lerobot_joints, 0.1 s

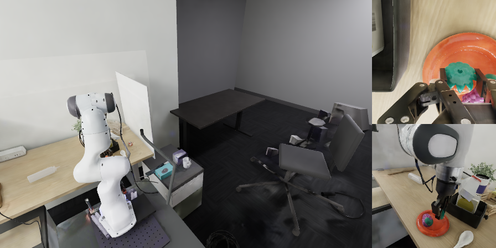R joints -25 17 10 -137 -4 154 -119, 488 -120 48, 1 2 -100, -96 -27 -1, 41. Camera -762 91 958, 68 -56 -48, -64 -77 0
{"j1.pos": -24.7, "j2.pos": 17.2, "j3.pos": 9.9, "j4.pos": -136.9, "j5.pos": -3.8, "j6.pos": 153.8, "j7.pos": -119.0, "grip.pos": 46}

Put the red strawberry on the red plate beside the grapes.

{"j1.pos": -23.8, "j2.pos": 20.6, "j3.pos": 8.6, "j4.pos": -134.4, "j5.pos": -6.2, "j6.pos": 154.3, "j7.pos": -118.4, "grip.pos": 1}
